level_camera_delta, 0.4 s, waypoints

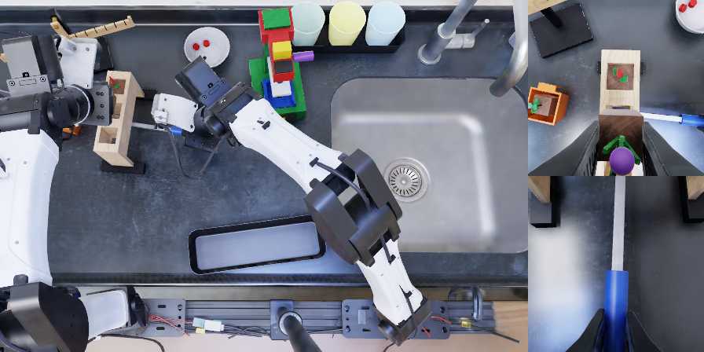R -151 831 299, -48 87 10, 15 -3 99, 16. L -287 706 319, 4 86 51, 100 0 -9, 31. Camera 885, 0 97 24, 100 0 0

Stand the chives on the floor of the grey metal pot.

R500514501500499499484 L495502496498505499499
